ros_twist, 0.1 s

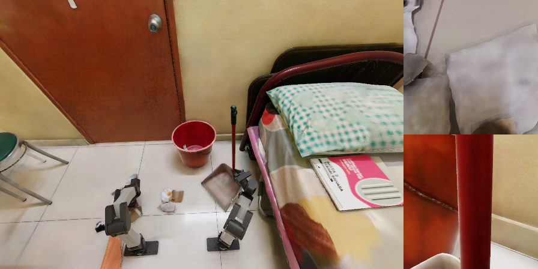R 408 -358 173, 90 43 -2, 43 -89 15, 17. L 255 374 21, -15 66 -74, 98 17 -4, 35. Camera -86 -115 1209, 62 -3 -78, -5 -100 0

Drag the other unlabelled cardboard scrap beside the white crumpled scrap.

right_twist: {linear: {x: 0.000, y: 0.000, z: 0.000}, angular: {x: 0.00, y: 0.00, z: 0.00}}
right_gripper: {position: 0.000}
left_twist: {linear: {x: 0.022, y: -0.062, z: -0.027}, angular: {x: -0.15, y: 0.00, z: -0.09}}
left_gripper: {position: 0.035}
